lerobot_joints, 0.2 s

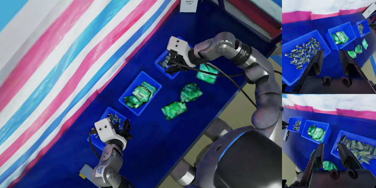R joints -42 -50 10 1 83 72 -2, 311 -123 109, 39 55 -74, 41 -82 -40, 33. L joints -40 52 0 -2 -91 85 16, 292 131 106, 37 -56 -74, -38 -82 43, 37. Camera 236 95 890, 10 -10 -99, -72 -70 0
{"right_j1.pos": -42.4, "right_j2.pos": -49.7, "right_j3.pos": 9.6, "right_j4.pos": 0.8, "right_j5.pos": 82.5, "right_j6.pos": 72.4, "right_j7.pos": -1.9, "right_grip.pos": 40, "left_j1.pos": -39.6, "left_j2.pos": 52.4, "left_j3.pos": 0.5, "left_j4.pos": -2.2, "left_j5.pos": -91.3, "left_j6.pos": 85.4, "left_j7.pos": 15.8, "left_grip.pos": 45}

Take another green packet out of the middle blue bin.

{"right_j1.pos": -44.9, "right_j2.pos": -48.3, "right_j3.pos": 11.0, "right_j4.pos": 4.1, "right_j5.pos": 82.4, "right_j6.pos": 73.1, "right_j7.pos": -1.9, "right_grip.pos": 40, "left_j1.pos": -39.6, "left_j2.pos": 52.4, "left_j3.pos": 0.5, "left_j4.pos": -2.2, "left_j5.pos": -91.3, "left_j6.pos": 85.4, "left_j7.pos": 15.8, "left_grip.pos": 44}
